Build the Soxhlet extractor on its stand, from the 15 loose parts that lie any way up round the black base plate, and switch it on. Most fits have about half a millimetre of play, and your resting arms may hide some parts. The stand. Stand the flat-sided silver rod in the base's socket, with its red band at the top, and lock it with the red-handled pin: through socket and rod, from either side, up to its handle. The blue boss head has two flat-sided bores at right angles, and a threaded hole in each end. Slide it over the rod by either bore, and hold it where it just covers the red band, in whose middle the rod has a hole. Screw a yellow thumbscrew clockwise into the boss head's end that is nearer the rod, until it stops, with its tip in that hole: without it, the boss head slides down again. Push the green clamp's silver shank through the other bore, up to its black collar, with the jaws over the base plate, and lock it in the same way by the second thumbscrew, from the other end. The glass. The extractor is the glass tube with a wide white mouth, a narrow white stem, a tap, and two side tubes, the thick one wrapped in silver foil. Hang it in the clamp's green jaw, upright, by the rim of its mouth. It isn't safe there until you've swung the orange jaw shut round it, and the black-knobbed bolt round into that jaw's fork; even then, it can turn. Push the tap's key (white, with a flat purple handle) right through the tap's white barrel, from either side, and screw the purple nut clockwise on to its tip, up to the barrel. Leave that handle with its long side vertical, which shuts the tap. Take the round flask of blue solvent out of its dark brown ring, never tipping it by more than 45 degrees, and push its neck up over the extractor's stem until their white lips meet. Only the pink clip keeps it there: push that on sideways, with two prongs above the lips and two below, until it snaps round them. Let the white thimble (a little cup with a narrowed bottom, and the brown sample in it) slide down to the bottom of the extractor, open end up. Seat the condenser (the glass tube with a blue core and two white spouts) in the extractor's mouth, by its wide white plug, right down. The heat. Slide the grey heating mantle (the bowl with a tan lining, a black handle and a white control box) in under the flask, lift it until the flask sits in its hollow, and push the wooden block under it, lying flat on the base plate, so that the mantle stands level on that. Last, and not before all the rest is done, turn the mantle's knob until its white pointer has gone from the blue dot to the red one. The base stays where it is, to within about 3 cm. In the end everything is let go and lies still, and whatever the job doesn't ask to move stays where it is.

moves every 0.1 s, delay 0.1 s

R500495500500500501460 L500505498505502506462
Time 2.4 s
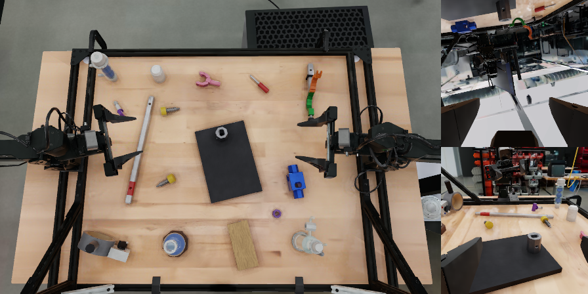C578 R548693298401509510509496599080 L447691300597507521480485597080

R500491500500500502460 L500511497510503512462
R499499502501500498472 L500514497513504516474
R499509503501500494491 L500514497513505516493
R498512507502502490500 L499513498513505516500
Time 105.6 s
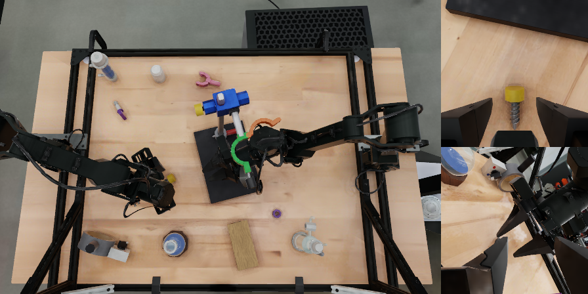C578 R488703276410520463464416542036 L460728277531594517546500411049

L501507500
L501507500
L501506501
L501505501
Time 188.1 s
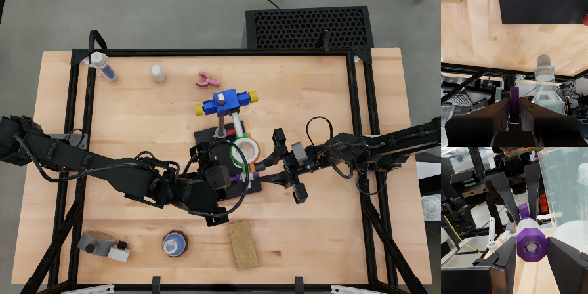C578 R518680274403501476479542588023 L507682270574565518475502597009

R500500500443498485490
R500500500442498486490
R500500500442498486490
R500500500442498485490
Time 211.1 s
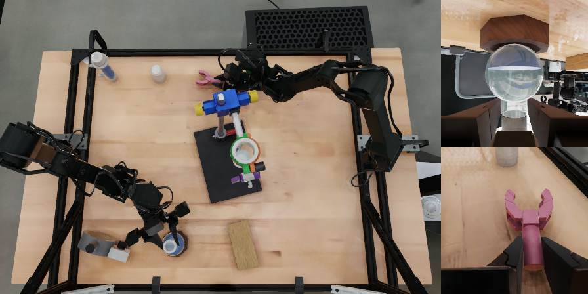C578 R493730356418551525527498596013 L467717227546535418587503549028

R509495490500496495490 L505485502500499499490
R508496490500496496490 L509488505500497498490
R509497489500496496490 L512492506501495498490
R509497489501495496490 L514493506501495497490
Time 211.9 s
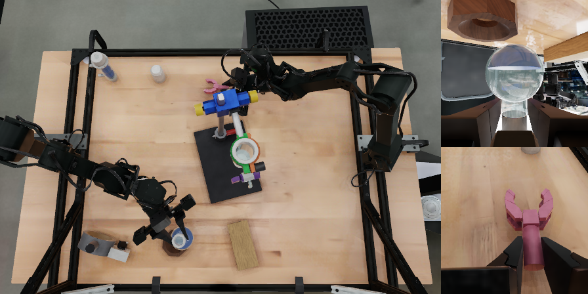C578 R500727348422561515514494599013 L475712232555536425581499559028

R509495488500495497490 L513496509501494498490
R508495489500495498490 L513495508501494498490
R508495489500495498490 L513495508501494498490
R508494489501495498490 L513496508501494499490
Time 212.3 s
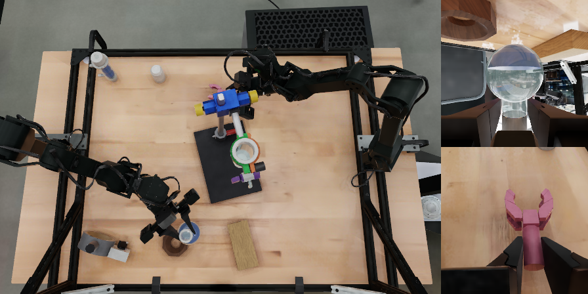C578 R503725343423563510508494599013 L479712236562537431576496565028

R508494489501496498490 L513496509501494499490
R507494489500496499490 L513497510501494499490
R507493489500496499490 L513496510500494498490
R507493490500495499490 L512496509500493499490
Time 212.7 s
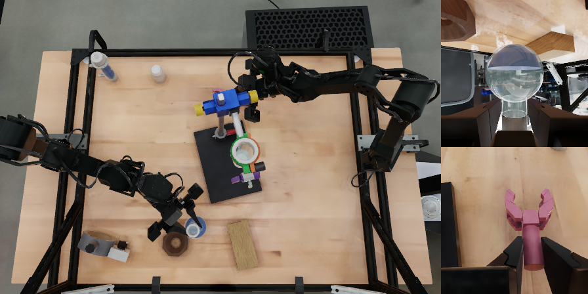C578 R506722339424564506502494600013 L484712240568538437570494571028

R508494489500495498490 L512496510500493499490
R508493489500495499490 L511497510500492499490
R507493490500496499490 L511496510500493499490
R507493490500496499490 L511495511499492500490
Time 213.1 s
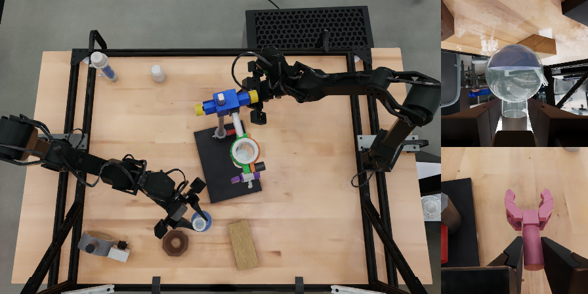C578 R509719335425566501496494600013 L488712244574539445562493578028

R507492489500496500490 L511495512499491500490
R507493489500496500490 L510495511499490500490
R506493489500496500490 L509495512498489500490
R506492489500496500490 L509495513496487501490
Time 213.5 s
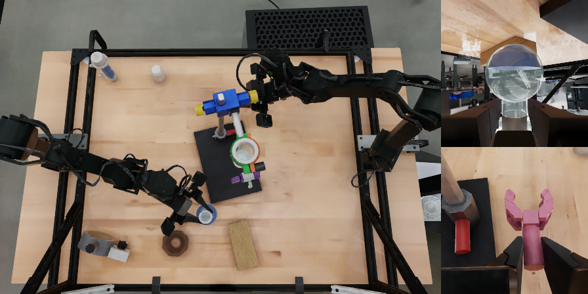C578 R512716331425566497491494599013 L492712249580540455551495586028

R507493489500495500490 L508495513496487501490
R507493489500495500490 L508495512497488500490
R507493489500496500490 L509495513497489500490
R506493489500496500490 L509495513497489500490
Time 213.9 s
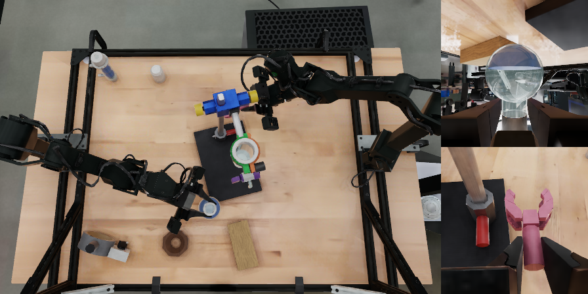C578 R515713327425566492485494599013 L494711254586540467536499593028

R506493489500496500490 L510497512497490499490
R507493489500496500490 L510498513498491499490
R507493489500496501490 L510497512498491499490
R506493488500496501490 L510497512499492499490
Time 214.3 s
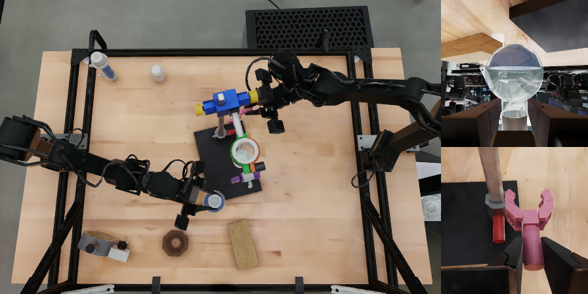C578 R517710323425565488479494598013 L498712259589539478523502597028

R507493488500496501490 L510497512499492499490
R506493489500496501490 L509498511499493499490
R507494489499495501490 L510497511500492498490
R507494488499495501490 L510499513500492498490
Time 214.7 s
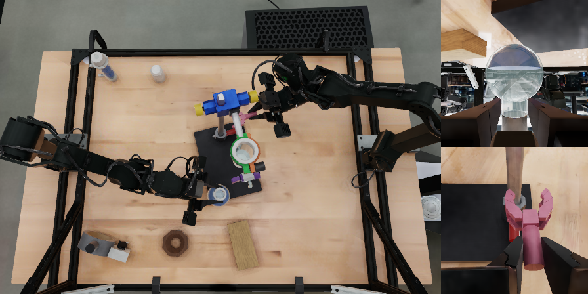C578 R519707318425564484474494596013 L501712263591539488513502599028

R507493489500496501490 L510498512500493498490
R506494489500496501490 L509498512499493499490
R506494488499496501490 L509497512500493499490
R507494488499496502490 L509498512500493498490
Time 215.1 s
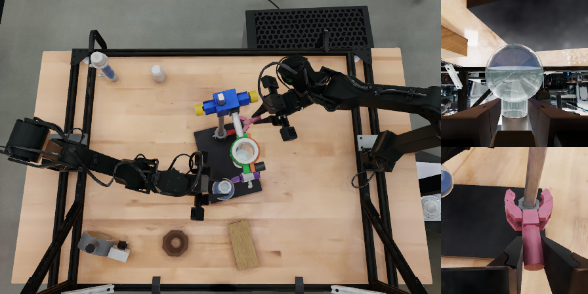C578 R522705314425563479468494595013 L504713268592539497503502600028

R507493488500496502490 L509499512500494498490
R507494487500495502490 L509498512500494498490
R506494488499495502490 L509497512500493499490
R506495488498495502490 L509498513500493499490
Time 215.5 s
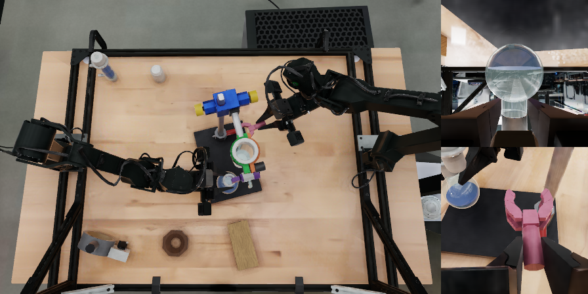C578 R525702309425561474463494593013 L507714274592538506493500600028

R506494488499496502490 L509498513500493498490
R506495488499496502490 L508498512500494498490
R504497492499497502490 L505496508500496498490
R503497494499497502490 L505497506500497499490
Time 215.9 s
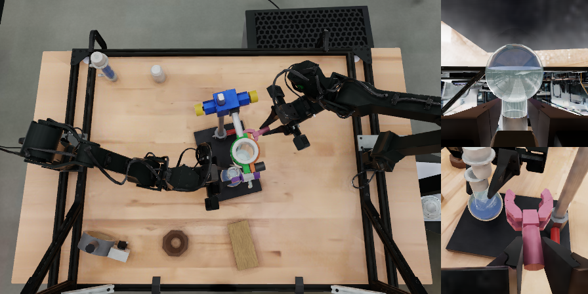C578 R526700305425558469459495591013 L510715278592537513486500599028

R503495492499497502490 L505497507501496499490
R504495491499497502490 L506497508501496499490
R504497491499497502490 L506496508500496498490
R503498494 L505496506500497498490
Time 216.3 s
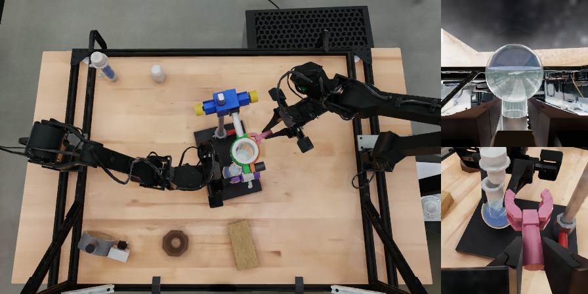C578 R528699302425556465455495589013 L511715281591537519481498598028

R502497495500498501490 L504495504
R501497494499498501490 L503494503500498499490
R501497494499498502490 L503494503
R502498494 L502495503
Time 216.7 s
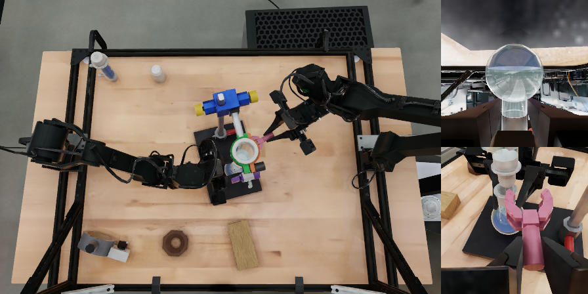C578 R529698300425554463453495588013 L512715283590537521478498597028

R501497495499498502490 L503494502499499498490
R501497495 L503494502
R501498495499498501490 L503494502500498499490
R501499495 L502494502
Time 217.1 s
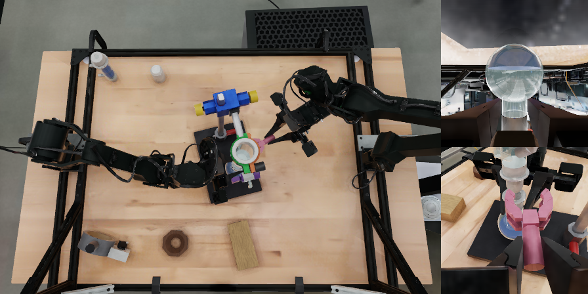C578 R529697298424552461451495587013 L513714284590537523476498597028

R500498495500498501490 L502495501
R499498496 L501496500
R498498496499499501490 L501495500
R498498495499499501490 L501496500
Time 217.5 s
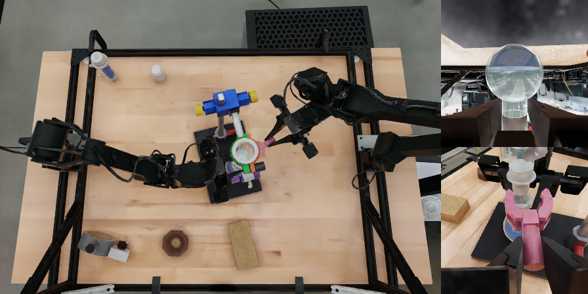C578 R529696296425552459450495586013 L513714284590537524475498597028

R498498495 L501496499
R498499496500499501490 L501497499
R499499498 L501498500
hold
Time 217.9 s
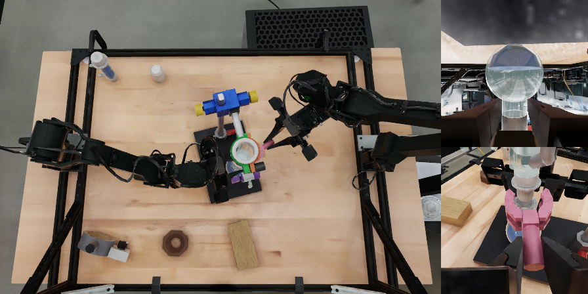C578 R528696295424550458449494586013 L513713284590536523475498597028

hold
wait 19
L501496501500500498490
L502493500501500497490
L501489501
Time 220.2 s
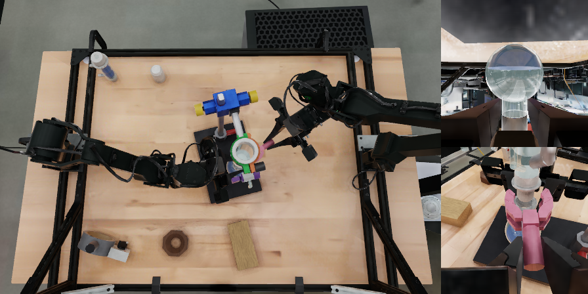C578 R528696295424550458449495586014 L514712284591534523475499597028

L500486500
L500487500
L500487500
L500487500
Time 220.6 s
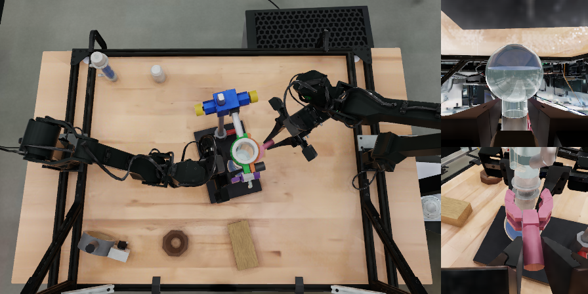C578 R528696295424550458449495586014 L514707284591533524475499597028

L500492500
L500497500
hold
hold
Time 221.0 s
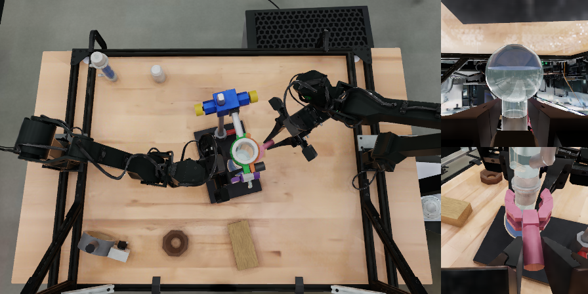C578 R528696295424550458449495586014 L514705284591534524475498597028

hold
R497500499
R495500498
R494499497
R495500497
R497500498
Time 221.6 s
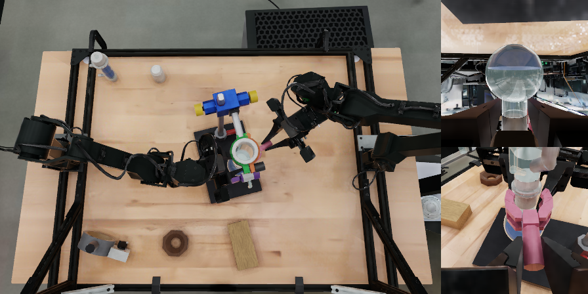C578 R526696293424550458449494586014 L514705284591534524475498597028

R497501498
R496500498
R496500498
R498500499
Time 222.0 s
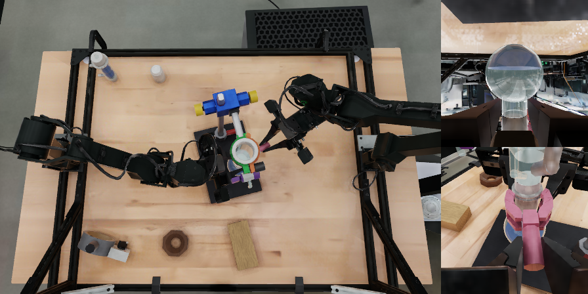C578 R525696292425550458449494586014 L514705284591534524475498597028

hold
hold
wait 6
R499498500500500499490
R499497500
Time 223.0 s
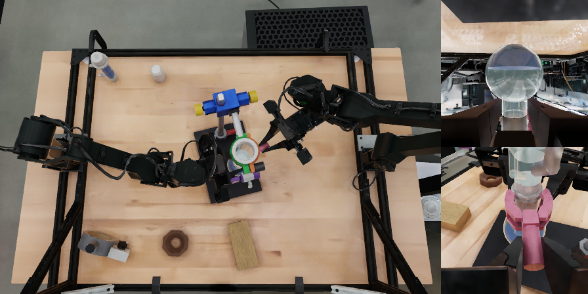C578 R525696293425551458449495586014 L514705284591534524475498597028

R499498500
hold
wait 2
R496500497
R492498495
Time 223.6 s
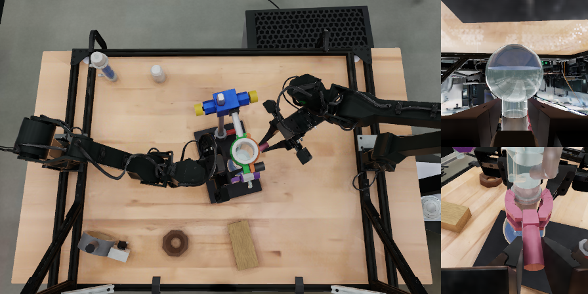C578 R524695292425551458449495586014 L514705284591534524475498597028

R494498497
R495499497
R494499496
R494499496
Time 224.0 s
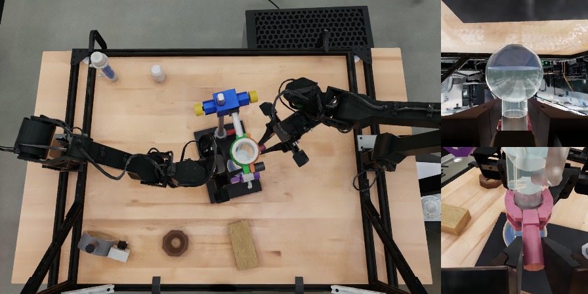C578 R522696291425552458449495586014 L514705284591534524476498597028

R496498498
R496499498
R496499498
R495499497
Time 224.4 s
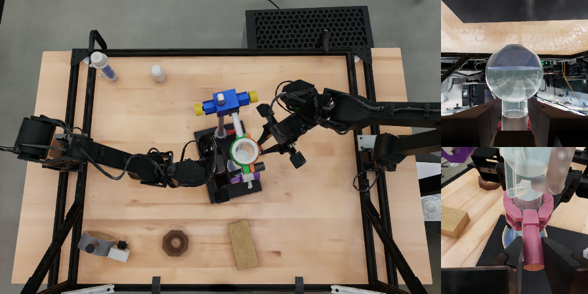C578 R520696290425552458449495586014 L514705284591534524475498597028

R495499497
R496498498
R498499499
hold
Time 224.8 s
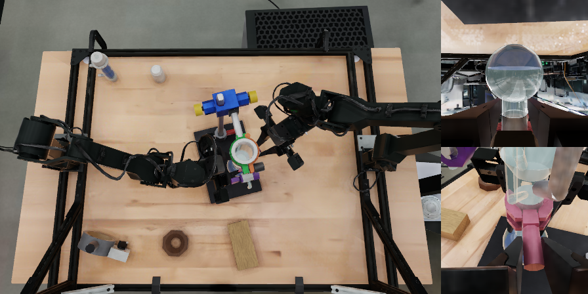C578 R519696289426552458449496586014 L513705284591534523476498597028

R499498500
R499498500
R499498500
R499498500
R499498500
R499498500 L501499502
R499498500
R499498500
R499498500
R499498499
R499498500
R499498499501500500540 L500500500500500500535
R499498500501500501540 L500500500500500500535
R499499500500500501540 L501499500500500500530
R500501501500500500523 L499504500500500501511
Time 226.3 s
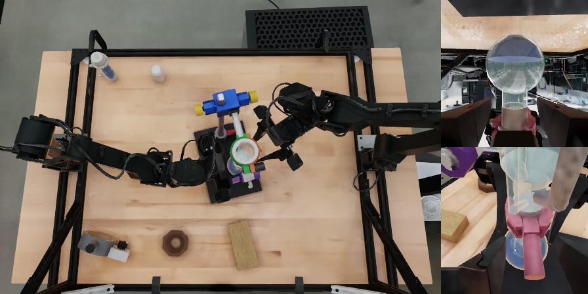C578 R519695289425551459449494586054 L514703284592532524475499597060

R500501499500500499509 L499503500
L499503500
L500502501
hold
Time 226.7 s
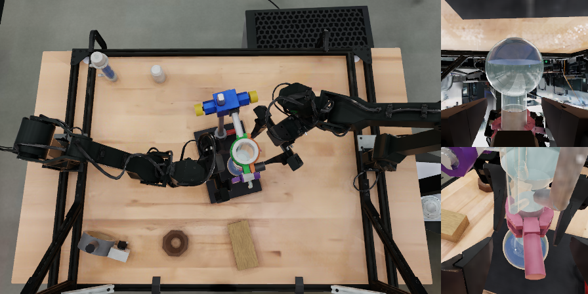C578 R519695289425552458449494586062 L514704284591533524475499597062

hold
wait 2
R505497503 L494498498
R510495506 L489497497
R512495507 L487496495
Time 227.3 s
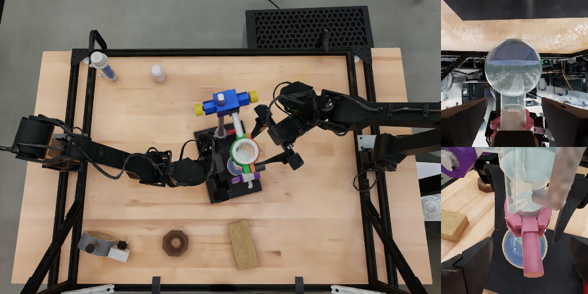C578 R520694290425552459449495586062 L513704284591533524475499597062

R512494506 L486496497
R512493506 L486496497
R511493506 L487496497
R507497508501498501500 L487497500502499502500
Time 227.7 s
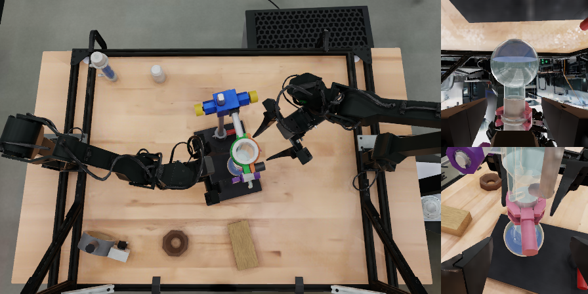C578 R525691293425552459449495586062 L507702282591533524476499597062

R504500511502496502500 L485499503503497503500
R502500512502495503500 L486499504503497503500
R499501512503495504500 L488499506503497502500
R495502512504495506500 L488502508503496503500
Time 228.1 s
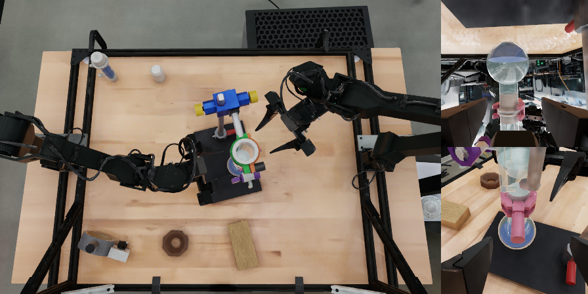C578 R526691297425550456445491583062 L502701283590535527473495596062

R494503512505495506500 L488503510503495504500
R493503512505496506500 L489502510503495504500
R493502512505496507500 L489502511503494503500
R493503512506496507500 L490503511502494503500
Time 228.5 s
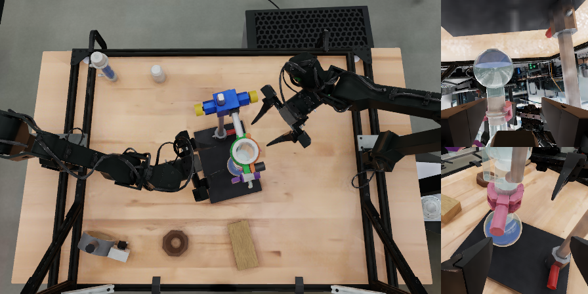C578 R523692302424546454441480578062 L497702288585538536466488593062

R492503511506497506500 L490503512501494503500
R492503512506497506500 L490502512501494503500
R492502512506498507500 L490503512501494503500
R492503512507498507500 L492502511501494502500
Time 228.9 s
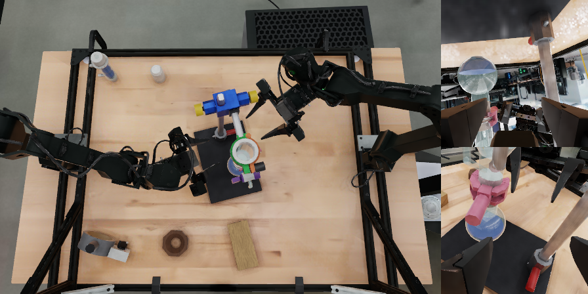C578 R520693306422543454440469574062 L493703292581540542460485590062

R492503511507498507500 L492503512500494502500
R492504511507498506500 L491503512500494502500
R492503511507498507500 L491503512499493502500
R492503511508498507500 L492502513499493502500
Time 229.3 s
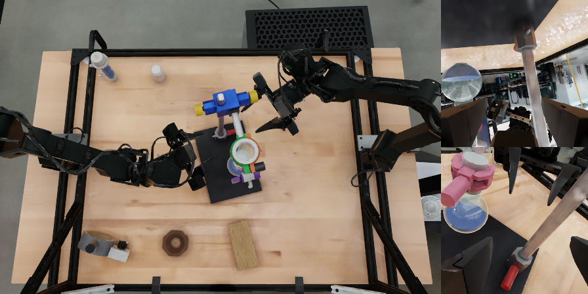C578 R516694311419539456442455568062 L490704297575543550452484586062

R492503510508498507500 L492502513499493502500
R491503511508498507500 L493502513498493501500
R491504512509499507500 L493502512498493501500
R491503511509499507500 L493502512498493500500
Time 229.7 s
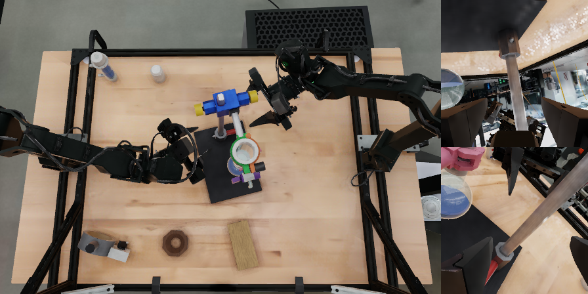C578 R512696316416535458445442560062 L487705302569546556444485582062

R491503511509499507500 L493502513498492500500
R491503511510499507500 L492503513497492500500
R491503511510499507500 L493501512497492500500
R491504510510499507500 L493502513497492500500
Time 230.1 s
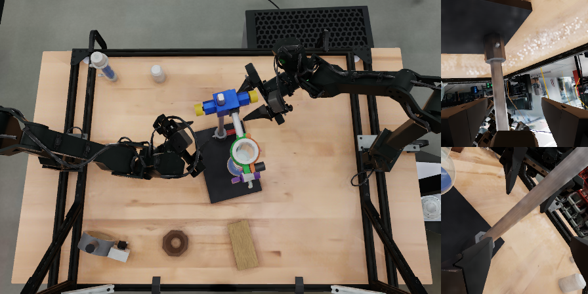C578 R509697320414533461450431552062 L484706306563548561437487576062

R491504511510499508500 L493502513497492499500
R491503511510499508500 L493502513497492499500
R490502511511499508500 L493502513497492499500
R490502511511500508500 L493502513497491499500
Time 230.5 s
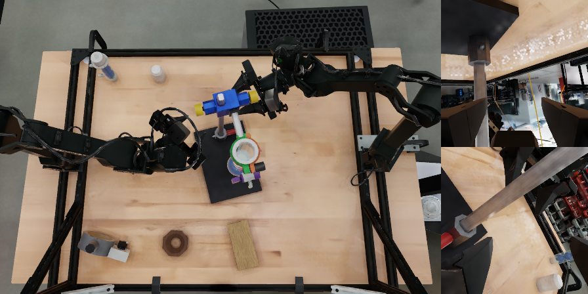C578 R505698324411528464458418539062 L481707312556550566428491568062

R491503511511500507500 L494502513497492499500
R491503510511500507500 L493501513497492499500
R491503510511500508500 L493502512497492499500
R490503510512500509500 L493503512498492499500
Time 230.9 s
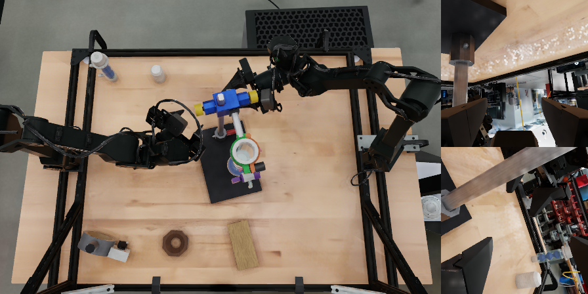C578 R501699328408523467468409525062 L478708317549552570420494560062

R490503511512500508500 L493502512498492498500
R490502511512500508500 L493502512498492498500
R491503511512500509500 L493502512497492499500
R491502511512500509500 L493502513498491499500
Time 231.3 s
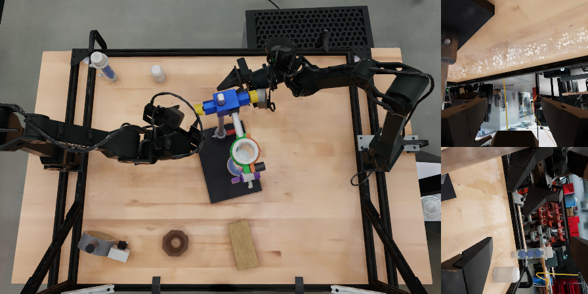C578 R497700332406517470479403509062 L475709322542554573414498551062

R491502511513500509500 L492502513498492499500
R490503510513500509500 L492503512499492498500
R491504510512500509500 L492503512499492499500
R491504510512500509500 L493503512499492499500
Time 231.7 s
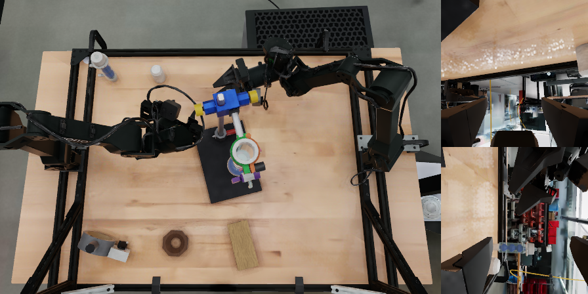C578 R493702336404510472492401492062 L472710327534554577409500540062

R491504511512500509500 L493502512499493499500
R491504510511500508500 L492502512499493498500
R490505510511499508500 L491502512500493499500
R490504509510499507500 L491503511500493499500
